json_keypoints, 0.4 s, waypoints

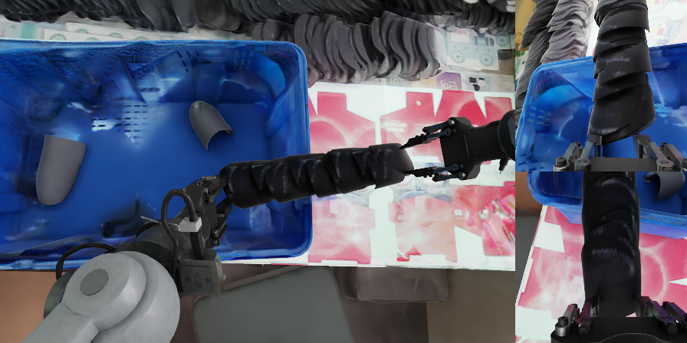R 515 -238 270, 14 29 -95, 99 -10 11, 41. L 545 70 268, 41 -48 -78, -86 8 -50, 37. Camera 462 98 823, 17 -14 -97, -27 -96 10
{"right": {"points": [498.7, -273.0, 383.4, 484.9, -235.0, 266.4, 544.9, -240.9, 273.2]}, "left": {"points": [495.7, 127.2, 361.2, 520.2, 72.0, 253.6, 569.3, 67.7, 282.1]}}

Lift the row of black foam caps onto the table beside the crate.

{"right": {"points": [479.7, -324.7, 385.3, 464.8, -286.5, 268.7, 524.0, -290.1, 275.2]}, "left": {"points": [465.0, 65.2, 362.7, 488.4, 8.8, 255.6, 536.5, 3.0, 283.9]}}
